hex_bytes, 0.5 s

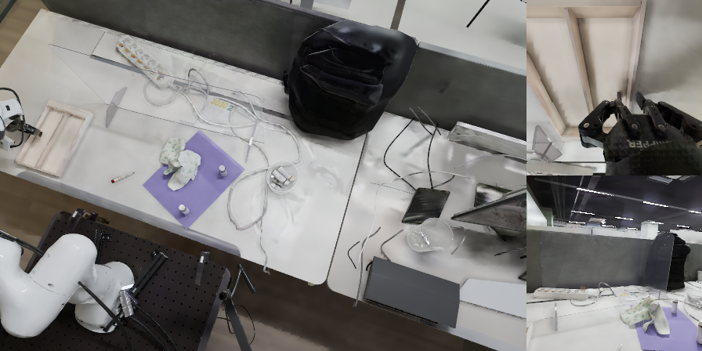R -937 1227 576, 4 99 14, -95 -1 32, 40. Camera 1243, 0 95 30, 100 0 0

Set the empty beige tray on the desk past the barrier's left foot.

7988005527FC7F78048BF
